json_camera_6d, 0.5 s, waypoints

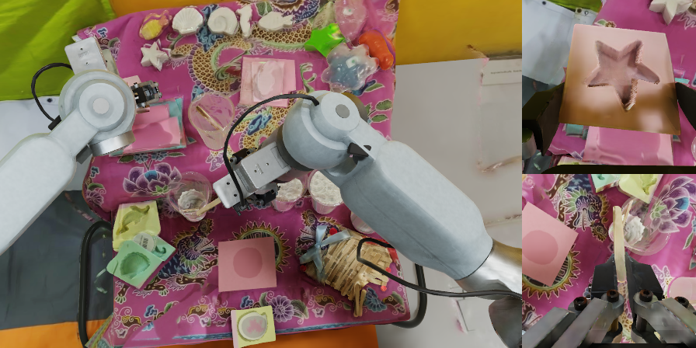R -59 37 915, -46 31 83, -53 -85 3, 8. L -248 -131 970, -14 -15 98, 94 -34 8, 84. Camera 1054, 0 -38 -93
{"right": {"position": [-0.059, 0.037, 0.915], "rotation": [-0.716, 0.426, -0.553, -0.526, -0.850, 0.026], "gripper": 0.008}, "left": {"position": [-0.248, -0.131, 0.970], "rotation": [-0.319, -0.930, -0.183, 0.938, -0.338, 0.081], "gripper": 0.084}}

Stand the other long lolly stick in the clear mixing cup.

{"right": {"position": [-0.096, -0.001, 0.926], "rotation": [-0.651, 0.587, -0.481, -0.682, -0.731, 0.031], "gripper": 0.000}, "left": {"position": [-0.251, -0.168, 1.000], "rotation": [-0.339, -0.932, -0.125, 0.931, -0.352, 0.097], "gripper": 0.077}}
